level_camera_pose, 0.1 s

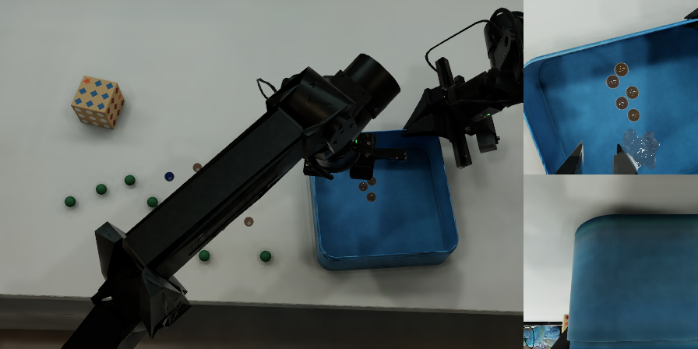R 199 817 429, -66 75 -4, 6 -1 -100, 3. L 97 778 356, 22 96 19, 97 -18 -18, 21. Camera 872, -2 91 40, 100 2 0
R550704357434575496506499400003 L524695339522596519597482482021

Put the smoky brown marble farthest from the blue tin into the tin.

R550704357434575496505499400000 L516694339517598513597486481020
